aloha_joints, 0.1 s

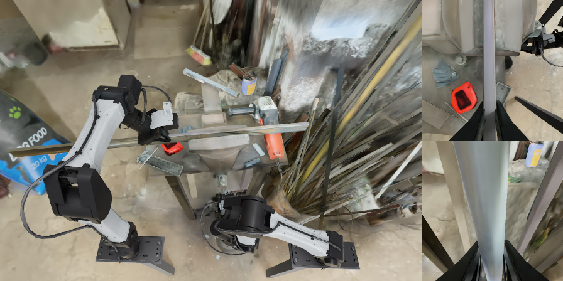R joints 78 154 44 75 64 29, 221 2 -103, 95 16 -25, 19 -98 6, 24. L joints -4 93 87 -76 32 76, 306 198 201, 7 -54 -84, -99 -13 0, 10. Camera -120 39 892, 52 2 -86, 3 -100 -1
[-0.069, 1.622, 1.512, -1.325, 0.567, 1.332, 0.11, 1.365, 2.691, 0.769, 1.301, 1.115, 0.507, 0.24]

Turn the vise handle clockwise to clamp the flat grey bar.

[-0.070, 1.623, 1.514, -1.343, 0.569, 1.332, 0.00, 1.365, 2.681, 0.761, 1.323, 1.114, 0.606, 0.00]
